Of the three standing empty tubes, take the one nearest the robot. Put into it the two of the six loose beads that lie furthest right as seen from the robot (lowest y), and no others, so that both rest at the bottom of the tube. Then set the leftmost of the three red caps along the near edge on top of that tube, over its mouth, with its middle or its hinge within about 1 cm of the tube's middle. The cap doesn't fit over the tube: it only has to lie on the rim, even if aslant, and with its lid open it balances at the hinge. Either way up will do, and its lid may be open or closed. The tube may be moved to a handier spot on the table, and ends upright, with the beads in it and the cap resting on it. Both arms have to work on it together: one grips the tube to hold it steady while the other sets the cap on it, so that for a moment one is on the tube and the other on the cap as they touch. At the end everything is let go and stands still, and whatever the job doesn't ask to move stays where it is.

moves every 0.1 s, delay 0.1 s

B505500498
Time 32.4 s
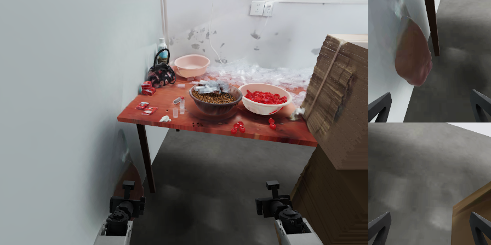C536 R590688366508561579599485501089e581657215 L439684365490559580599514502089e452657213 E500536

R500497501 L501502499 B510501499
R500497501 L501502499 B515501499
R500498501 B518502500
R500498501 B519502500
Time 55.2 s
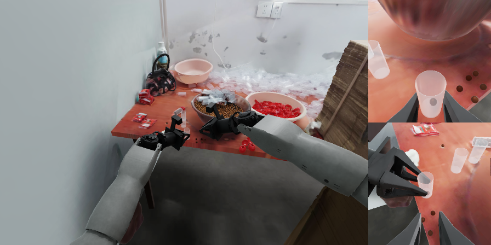C536 R519624406428551547554500584020e621597293 L502636415567532567570501429027e443635274 E500536

R523517499502500503500
R508518503
R495517502500501501500
R490514502499501500500
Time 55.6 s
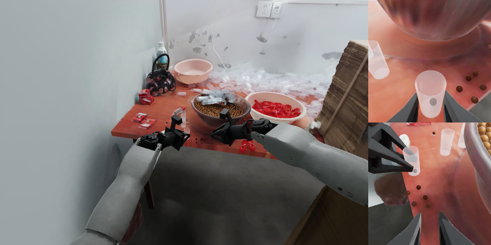C536 R529630407426548548554500584020e627599289 L502636415567532567570501429027e443635274 E500536

R492508502
R496504501e495506499
R500502500e498505498
R501504499
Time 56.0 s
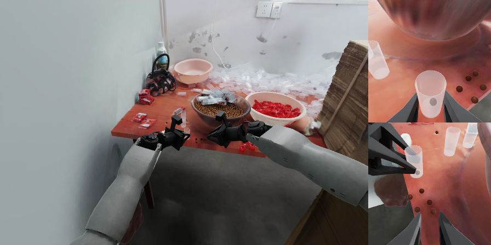C536 R526632407426547548554499584020e624601289 L502636415567532567570501429027e443635274 E500536

R501504499
R501503499
R500502499
R500502500
hold
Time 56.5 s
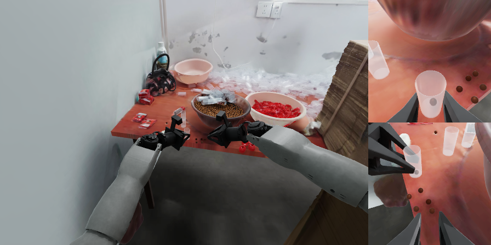C536 R526632407426547548554500584020e624601289 L502636415567532567570501429027e443635274 E500536

hold
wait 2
R498503501501501500500
R496506502501502500500
R494508503500503500500
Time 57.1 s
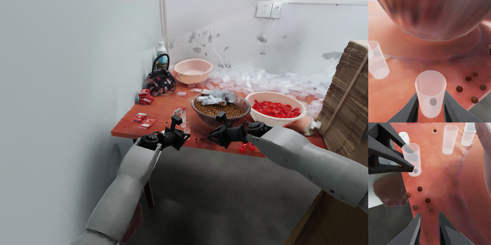C536 R526633407427548549555499583020e624602289 L502636415567532567570501429027e443635274 E500536

R493508503
R493507503500502501500
R494506503500503501500
R496505501
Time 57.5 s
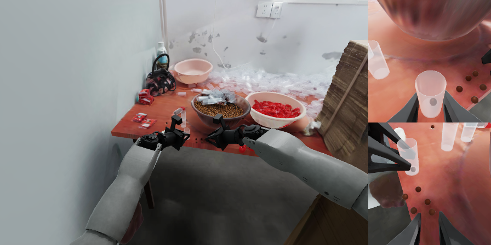C536 R524637408429548551558499581020e621604289 L502636415567532567570501429027e443635274 E500536

R498501500
R500498501
R501497502
R501497502
R501497502
R500498501
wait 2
R500500503
R500500505500502500500
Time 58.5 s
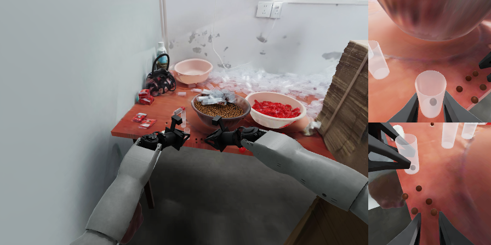C536 R523639408429548552559500581020e621605289 L502636415567532567570501429027e443635274 E500536

R499500504
R497499502
R497500500
R498501500
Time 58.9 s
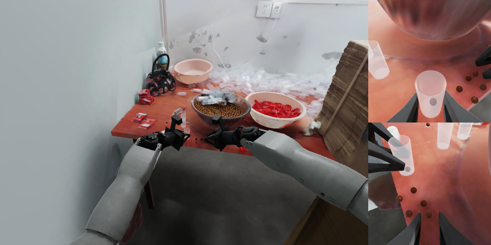C536 R523638410430548553560500580020e620605289 L502636415567532567570501429027e443635274 E500536

R498501500500501500500
R498502500
R497501500
R497502501
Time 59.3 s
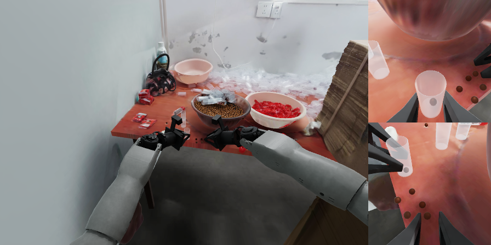C536 R523638410431548554561500579020e619605290 L502636415567532567570501429027e443635274 E500536

R496503502500501500500
R496505503500502500500
R496506503
R495506503500502500500
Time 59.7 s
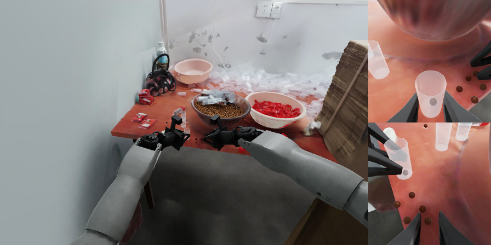C536 R522639411431547555562499578020e618605290 L502636415567532567570501429027e443635274 E500536

R497505501
R498503500
R499503499
R500503499
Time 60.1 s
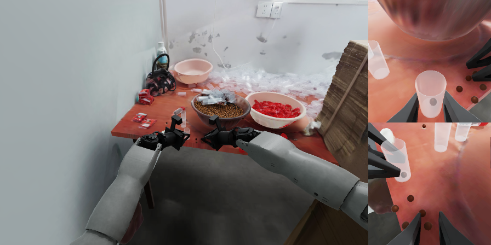C536 R521640412432547556563499577020e617606290 L502636415567532567570501429027e443635274 E500536

R500503499
R499503499
R500503499
hold
L500501500
R501502499 L500502500
R501502499499500500486 L500502500
R500502499499500500486
R501502500500500499494
R501502501
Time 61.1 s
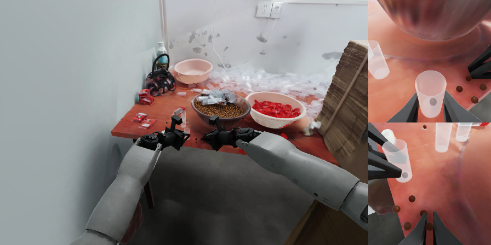C536 R521640412431546556563500577007e617606290 L502636415567532567570501429027e443635274 E500536

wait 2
R502496499
R503490498
R505475496499499498500
R508462494498498498500
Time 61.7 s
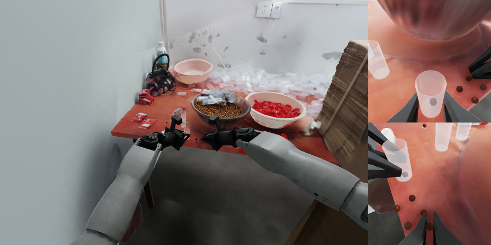C536 R521640411432549556563500577007e617606290 L502636415567532567570501429027e443635274 E500536

R498452498499499498500
R488449501500500498500
R470460502499501498500
R454470500498500498500e471498518
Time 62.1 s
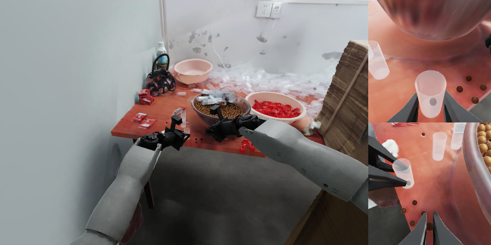C536 R522626411436554555565499576007e619601293 L502636415567532567570501429027e443635274 E500536

R451480501498499498500e466499519
R454488502498498499500
R468497509499496500500
R476500514500494501500
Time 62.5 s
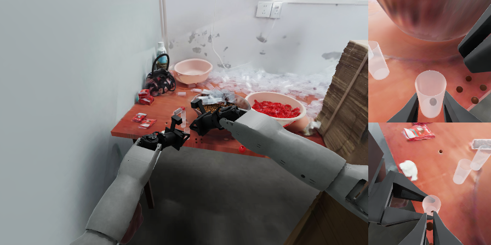C536 R504622410437558551563500578007e608600299 L502636415567532567570501429027e443635274 E500536

R486502513501496501500
R489503510
R491504505
R490506501
